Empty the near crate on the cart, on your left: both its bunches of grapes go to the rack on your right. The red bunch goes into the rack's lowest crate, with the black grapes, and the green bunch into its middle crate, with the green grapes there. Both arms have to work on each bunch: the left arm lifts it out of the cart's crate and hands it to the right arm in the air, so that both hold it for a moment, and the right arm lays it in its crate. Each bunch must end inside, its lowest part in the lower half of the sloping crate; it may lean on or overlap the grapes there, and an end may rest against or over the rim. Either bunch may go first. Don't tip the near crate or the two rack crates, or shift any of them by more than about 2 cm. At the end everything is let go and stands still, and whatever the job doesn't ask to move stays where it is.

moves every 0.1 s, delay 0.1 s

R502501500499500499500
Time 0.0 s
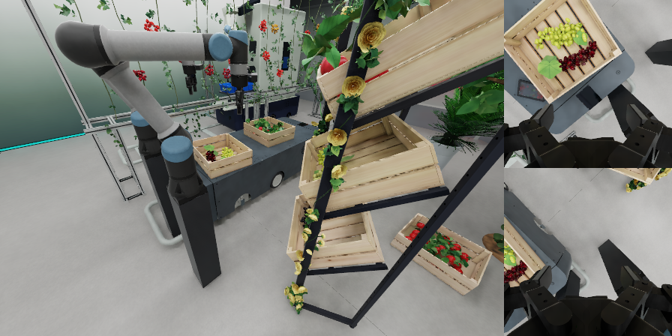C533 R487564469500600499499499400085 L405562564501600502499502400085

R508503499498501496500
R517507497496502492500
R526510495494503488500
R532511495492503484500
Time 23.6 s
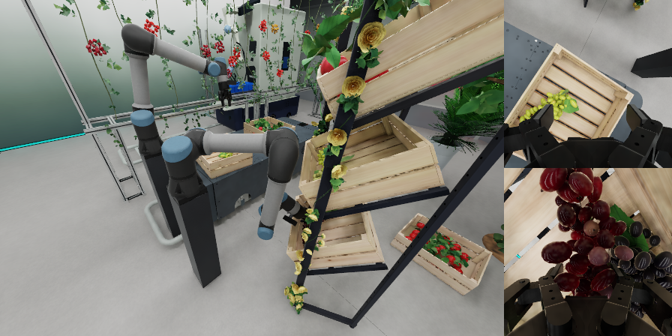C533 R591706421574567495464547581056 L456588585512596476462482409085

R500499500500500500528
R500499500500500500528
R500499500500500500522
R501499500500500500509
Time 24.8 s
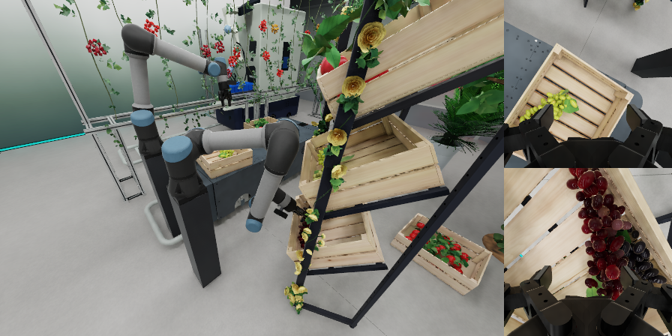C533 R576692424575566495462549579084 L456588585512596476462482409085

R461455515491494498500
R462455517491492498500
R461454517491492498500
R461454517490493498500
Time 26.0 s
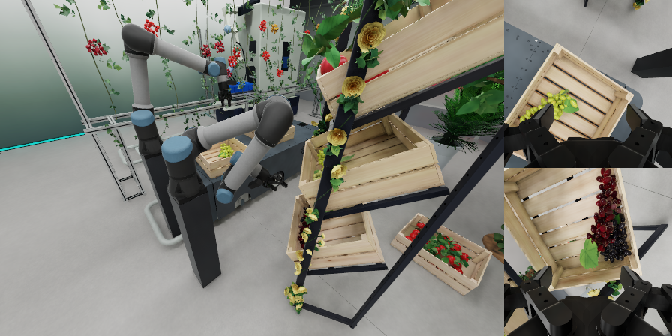C533 R543655437580560493453570554084 L456588585512596476462482409085

hold
L501502502
L502507506501502499500
L504514513502505497500
L504523520503509496500
L504532526503511495500
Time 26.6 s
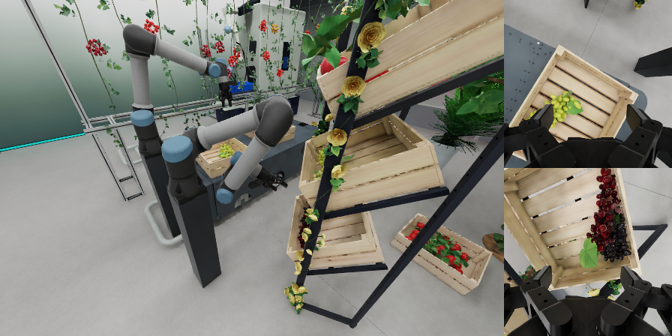C533 R542654437580559493453570554084 L457591588513596477458485411085

L503539530504513494500
L502546535505515493500
L500551538507517492500
L496556541507518492500
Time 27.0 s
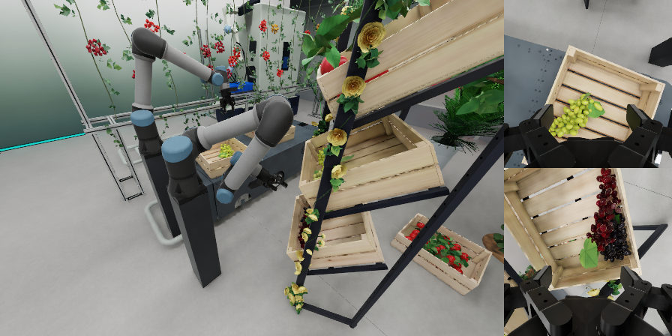C533 R542654437580559493453570554084 L459604599518596480442494419085

L492559542508519492500
L488562543509520493500
L484563541510521493500
L480564540511521493500
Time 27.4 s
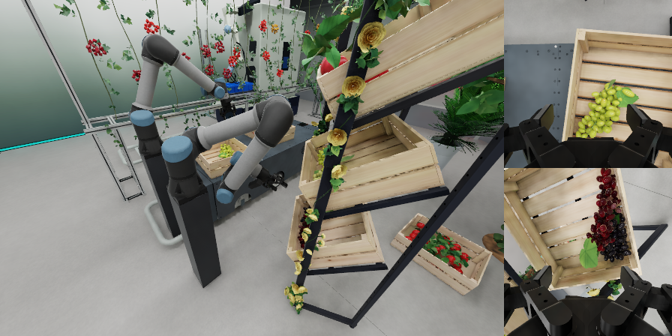C533 R542654437580559493453570554084 L457623615525596486424510436085

L476563537511521494500
L473562534511520494500
L471560531511520495500
L469557527511519496500
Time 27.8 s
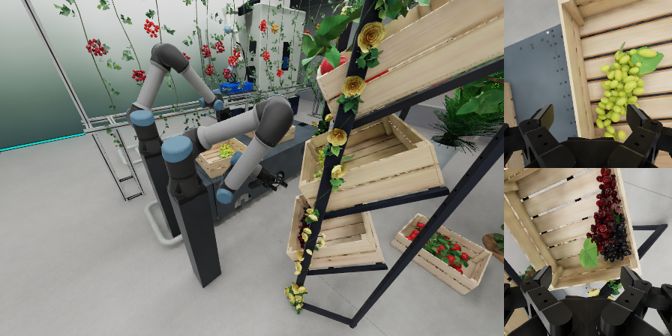C533 R542654437580559493453570554084 L450645628530595493412525461085

L468553523511517497500
L468548518510515498500
L470543515509514498500
L473537511508512499500
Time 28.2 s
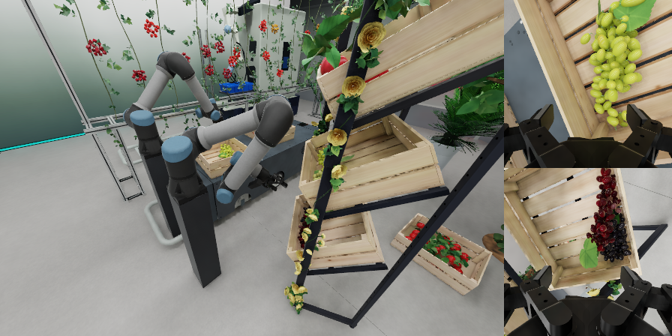C533 R542655437580559493453570554084 L440662637534594499407534485085

L477531508507510499500
L482523505505507500500
L487516502502504500500
L492509500
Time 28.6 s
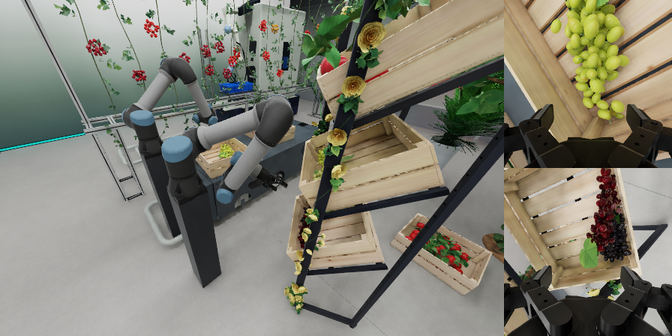C533 R542655437580559493453570554084 L434671640536593503407536499085

L495506499
L496504499
L496504499
L496504499
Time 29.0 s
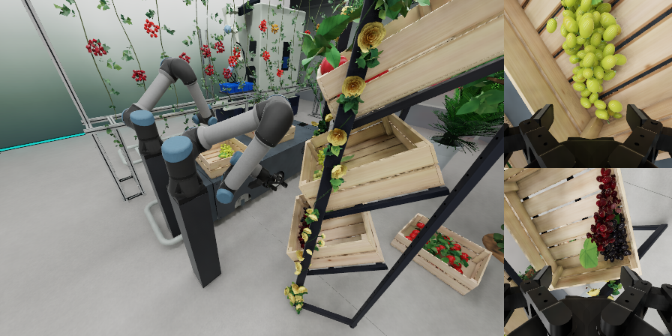C533 R542655437580559493453570554084 L433672640536593503407536500085

L498503499
L499502499
hold
hold
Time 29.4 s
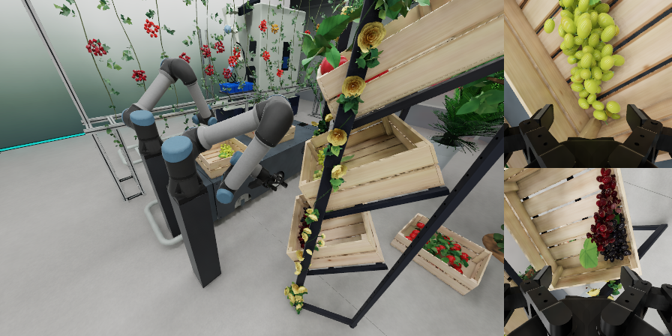C533 R542655437580559493453570554084 L432673640536593503407536500085

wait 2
L506514501
L518545504
L528574503501501499500
L526571501
L515538499
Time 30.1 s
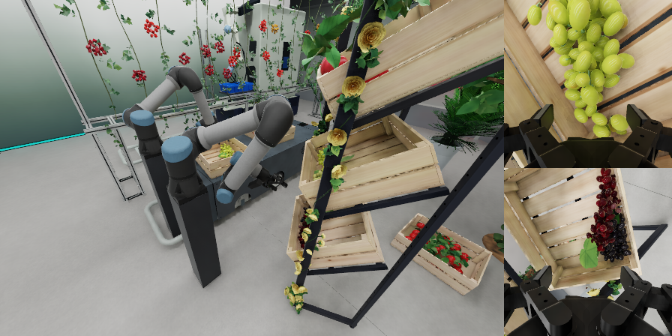C533 R542655437580559493453570554084 L438690641536593503407536500085

L506509501
L503498501
L503498501
L503498501
L502498501
L501498501
L501499501
L501499501
hold
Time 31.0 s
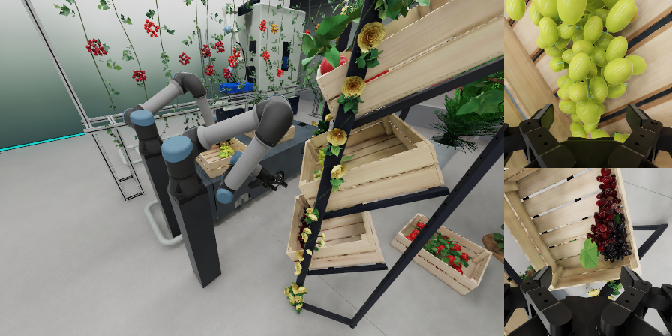C533 R542655437580559493453570554084 L440696640536593503407536501085

hold
hold
L500499500500500500460
L500499500500500500460
L500499500500500500460
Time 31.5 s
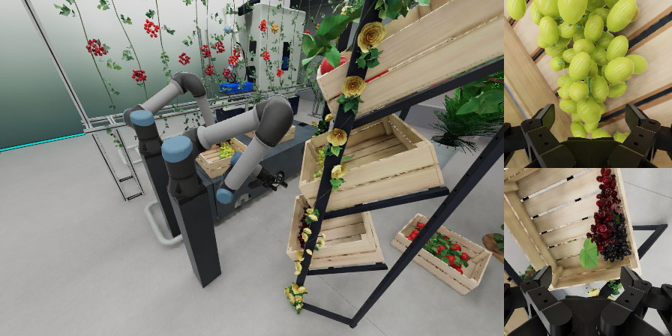C533 R542655437580559493453570554084 L440696641537593503407537501075

L500500500500500500460
L500500500500500500460
L500500500500500500460
L500500500500500500474
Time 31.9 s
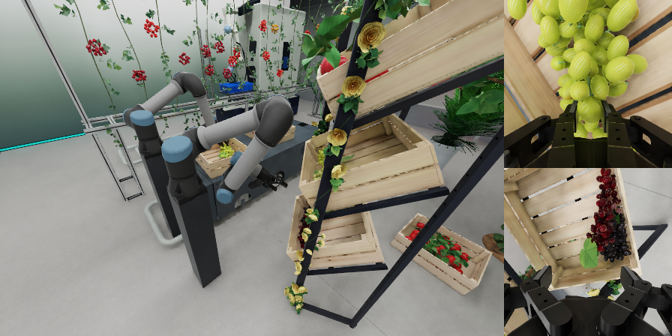C533 R542655437580559493453570554084 L441696641537593503407537501020

L500500500500500500485
L500500500500500500485
L500499500500500500485
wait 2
L500488498
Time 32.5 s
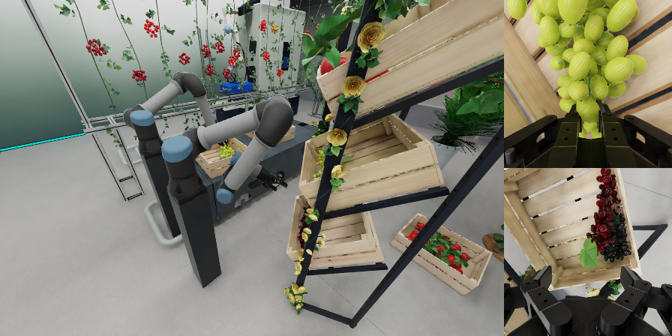C533 R542654437580559493453570554084 L441696641537593503407537501015

L501475496499499500490
L502456493499498500490
L504447492499497501490
L506439488499496501490
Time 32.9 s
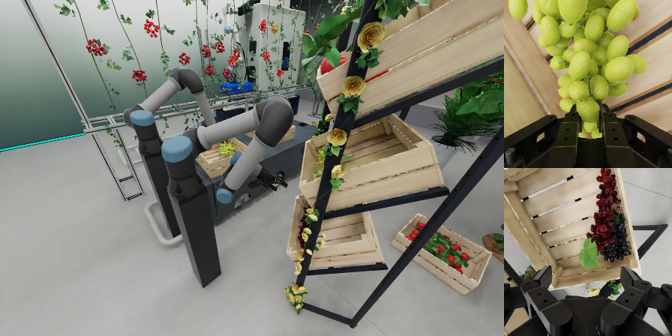C533 R542654437580559493453570554084 L441685639536593503407536499014

L509439486499494502490
L513440480498490502490
L516443477497488503489
L520448471495484503491
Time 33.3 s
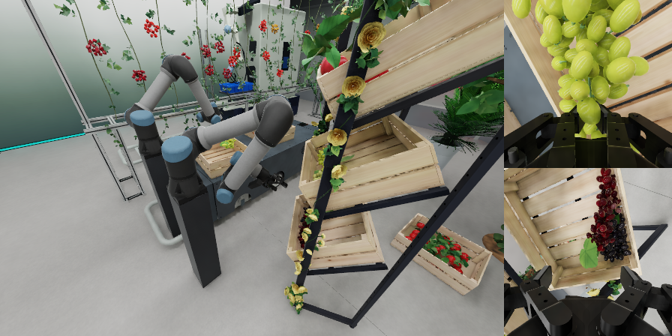C533 R542654437580559493453570554084 L445663634534594505407534490009

L523452469495482504492
L525459467494479505492
L526463467495479505492
L525467467494479505492
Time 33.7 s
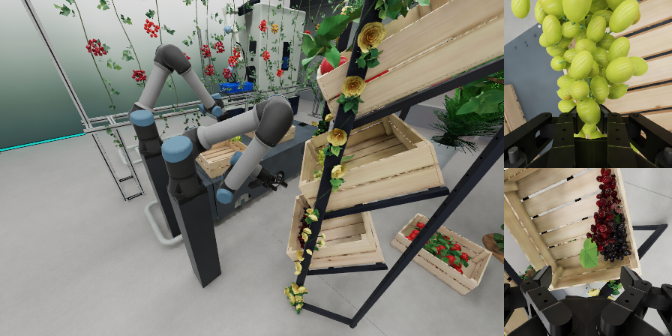C533 R542654437580559493453570554084 L453646623527596505410528466008

L526467467495480505492
L526467467494480505492
L527466467495479505492
L527466468495479504492
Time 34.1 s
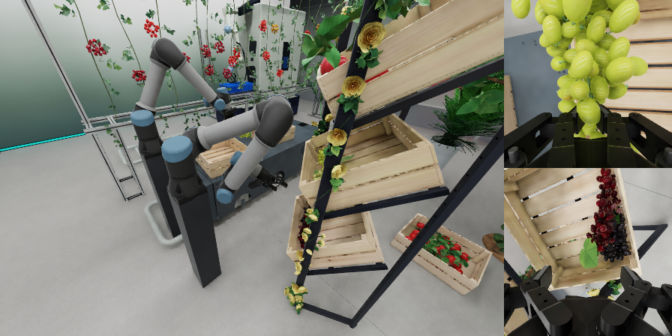C533 R542654437580559493453570554084 L462635610520598505420519442008

L528466468495479504492
L528466468495480504492
L528466468495479505492
L525469471495482504492
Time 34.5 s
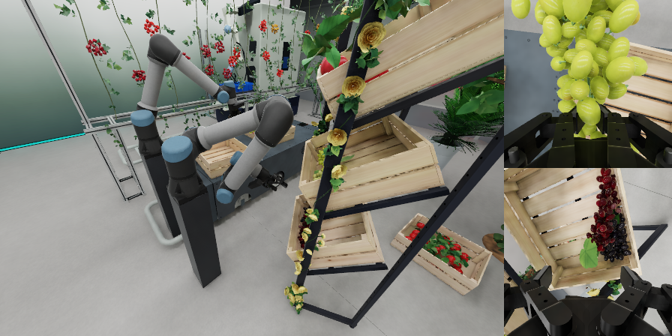C533 R542654437580559493453570554084 L472623598513599502438510423008

L522472474496483503492
L513483485498491501492
L507492494499496501492
L502498501
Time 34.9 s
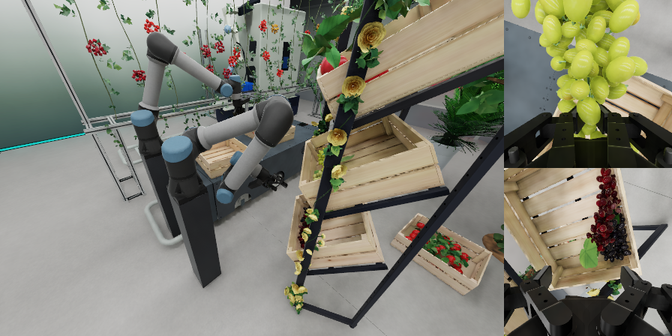C533 R542654437580559493453570554084 L478615590508600500452504412008

hold
hold
hold
R501499507500497500500
R504494526499491498500
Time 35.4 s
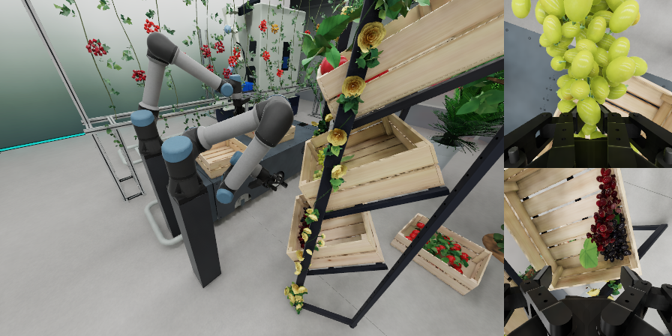C533 R542655437580559494453570554084 L479614590508600500452504413008

R507485554497482495500
R506476582496473491500
R499468607495465488500
R486461626495459486500
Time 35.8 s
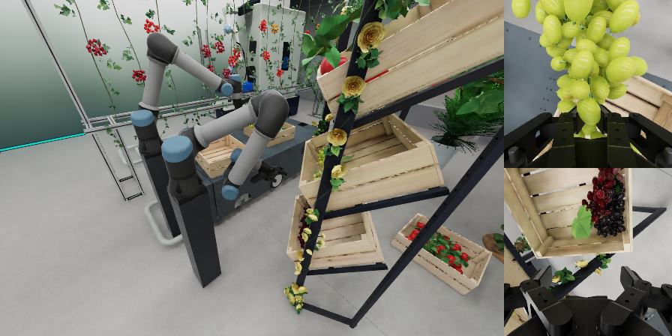C533 R544649458583554512446575539084 L479614590508600500452504413008

R470453640494455483500
R450448645495454481500
R463465593497470487500
R450464589499471487500
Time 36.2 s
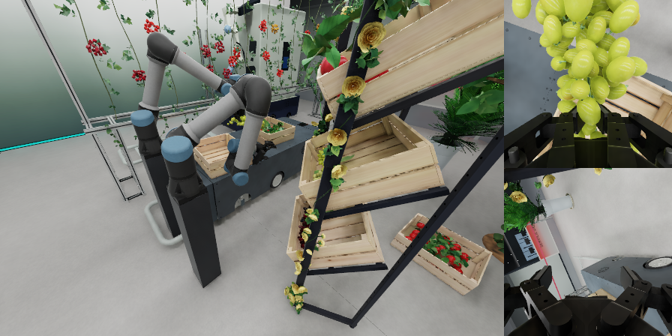C533 R532634506575539553451587504084 L479614590508600500452504413008

R435459593500468484500
R441462582500472486500
R437464569500474487500
R429463565501474487500
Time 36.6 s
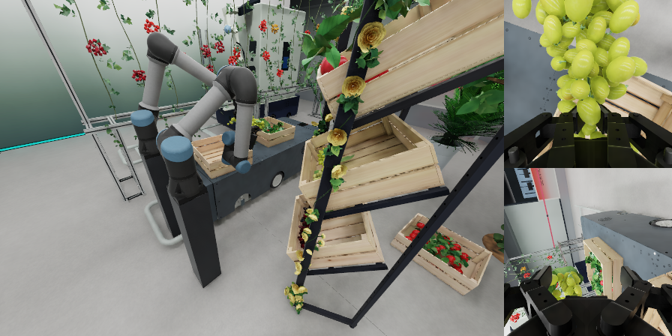C533 R512622536558529576468594489084 L479614590508600500452504413008

R408455577502469483500
R426465554503477487500
R452477531502486492500
R479488513501493496500
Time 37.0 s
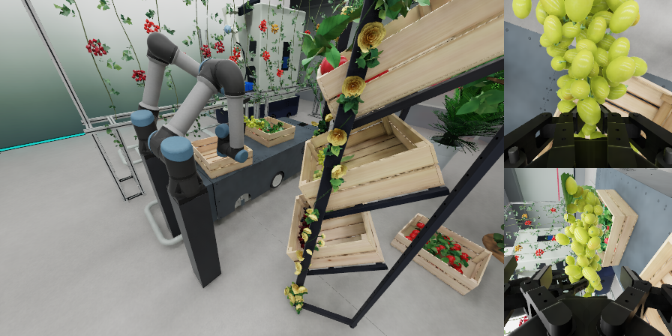C533 R485609558535519592488598484084 L479614590508600500452504413008

R495495503
R500497500
R501497500
R501497500
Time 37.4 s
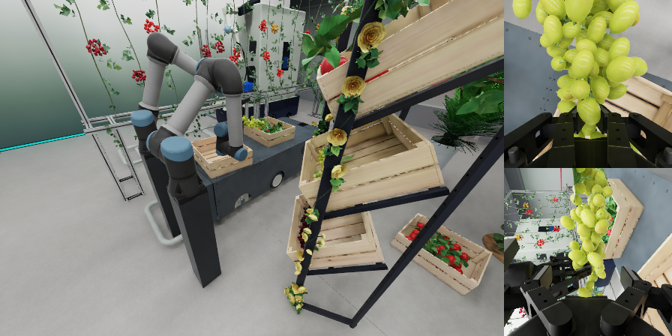C533 R481608560532518593491598484084 L479614590508600500452504413008

R501497500
R501498500
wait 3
R503502507
R511506524501501501500
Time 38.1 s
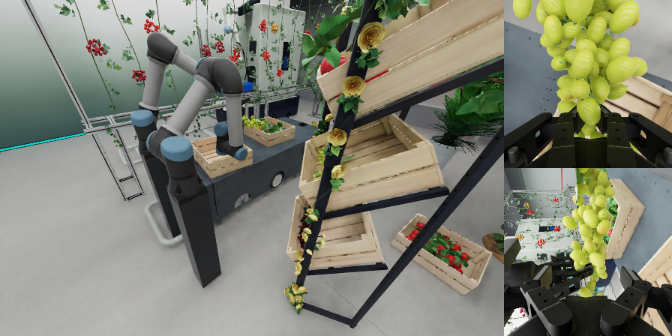C533 R481607560532518593491598484084 L479614590508600500452504413008

R519511545502501502500
R522514559503501502500
R519514558503500502500
R512511542
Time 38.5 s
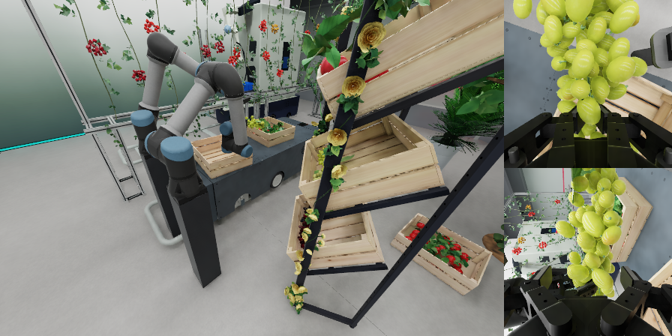C533 R488610576533516593490599487084 L479614590508600500452504413008

R504507520
R499505506
R498504501
R499504501
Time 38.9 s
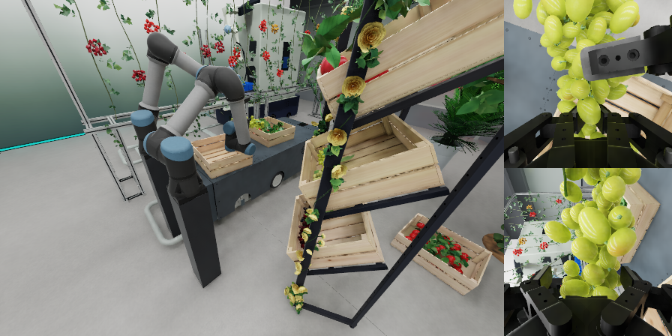C533 R491611584532514593489599488084 L479614590508600500452504413008

R498504500
R498504500
R499503500
hold
hold
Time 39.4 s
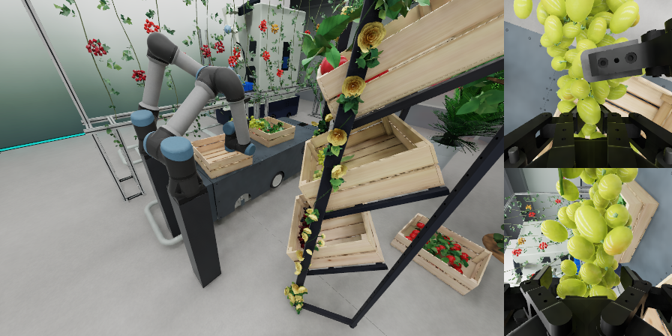C533 R490612584532515593489599488084 L479614590508600500452504413008

hold
hold
R500500500500500500460
R500500500500500500460
R500500500500500500460
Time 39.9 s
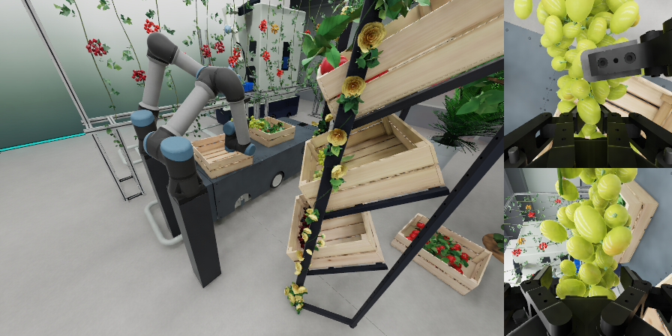C533 R490612584532515593489599488077 L479614590508600500452504413008

R500499500500500500460
R500499500500500500460
R500499500500500500460
R500498500501500500460
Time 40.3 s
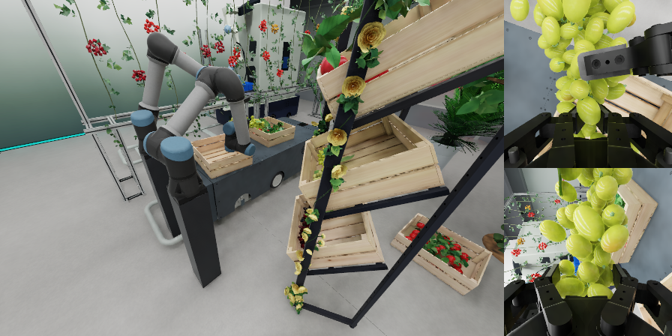C533 R490612584532515593489599488064 L479614591508600500452504412009

hold
hold
hold
hold
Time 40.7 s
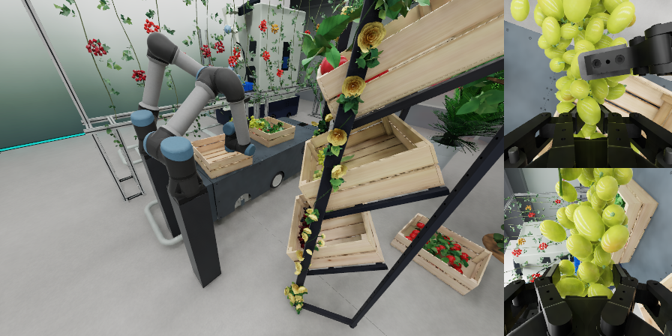C533 R490613584532515593488599488063 L479614591508600500452504412009

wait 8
L500501499500500500540
L500501499500500500540
L500501499500500500540
L499501498500500500540
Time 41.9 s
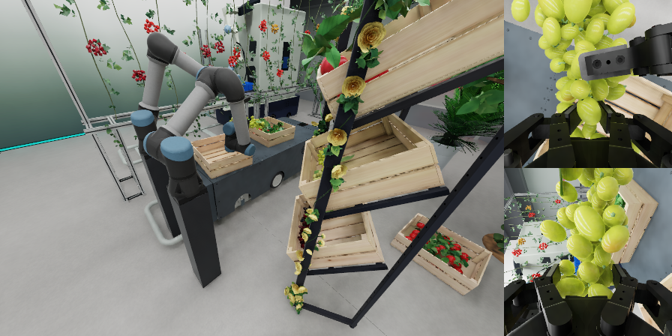C533 R490612584532515593488599488063 L479614591509600500452504412027

L499501499500500500540
L499501499500500500540
L500500499500500500529
L500499499500500500518
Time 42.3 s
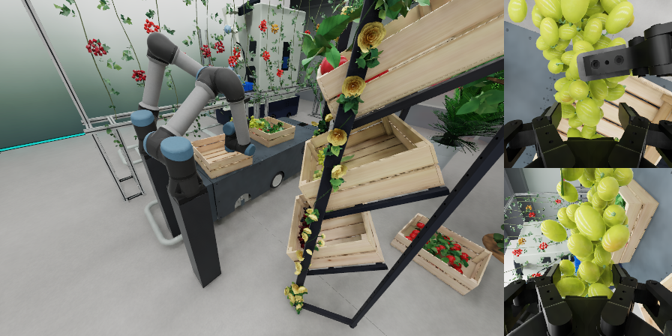C533 R490612584532515593488599488063 L479615590508600500452504412073

L500499500500500500506
hold
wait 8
L499487500
L498474500
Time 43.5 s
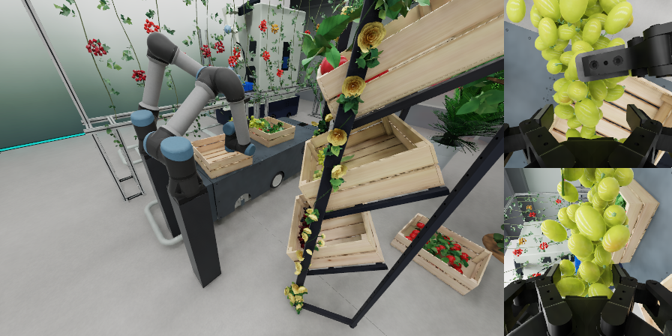C533 R490612584532515594489599489062 L478614590508600500452504412085

L496458502
L494451503
L492450506
L491454508
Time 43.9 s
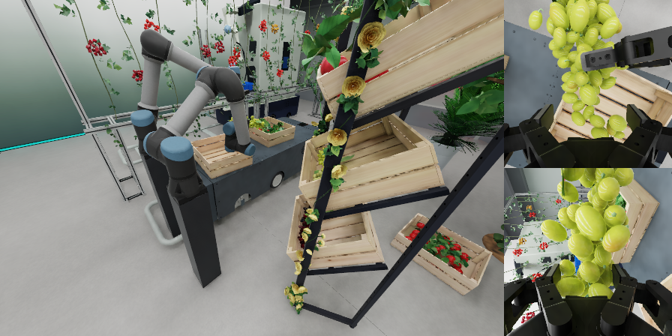C533 R490612584532515594489599489062 L477600591508600500452504412085

L492463510
L493469509
L496483505
L498493502
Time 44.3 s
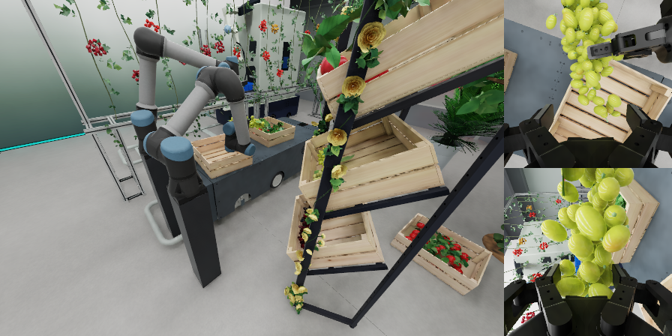C533 R490612584532515594489599489062 L474587594508600500452504412085

hold
hold
R512496492499504500490
R543485469498513500490
R583469432497526500490
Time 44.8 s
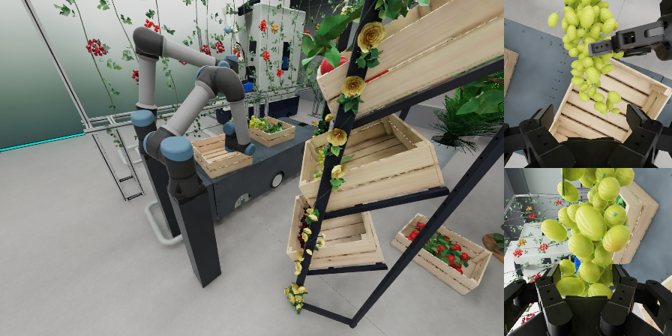C533 R493611582535515592488599488062 L474586594508600500452504412085

R613456389497538501490
R579469416498527501490
R577466391497532501490
R573463356496540501490
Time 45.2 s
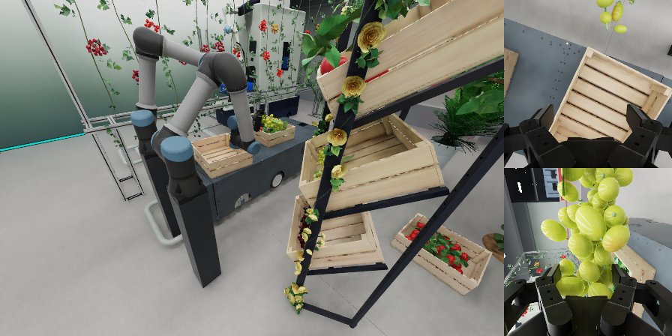C533 R525598551566518573484598491061 L474586594508600500452504412085

R562467370496536501490
R540471362496537502490
R521473346496540502490
R515477364497535502490
